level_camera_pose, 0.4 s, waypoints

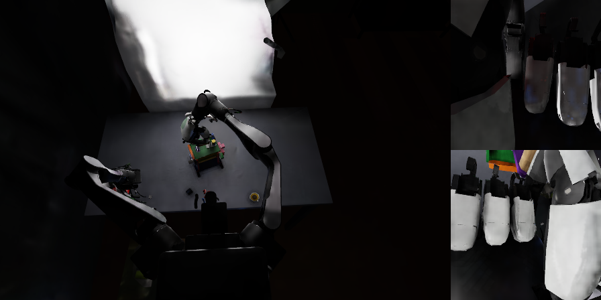R -85 1006 597, 47 71 -52, 86 -50 9, 0, tips 40 86 66, 40 61 72, 24 76 9, 40 74 -4, 55 72 -17. L -522 1175 382, 1 98 18, -100 -1 7, 10, tips 33 -88 70, 32 -51 72, 19 -71 12, 33 -72 -1, 47 -71 -13. Camera 1194, 1 88 48, 100 -1 0
R479751399547571448586450509000t500500500i500500500m500500500r500500500l500500500 L369794345501598518400499507010t500500500i500500500m500500500r500500500l500500500

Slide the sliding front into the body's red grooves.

R480754399548571448586449509000t500501500i500499500 L372782340506600508400505508000t500499500i500501500
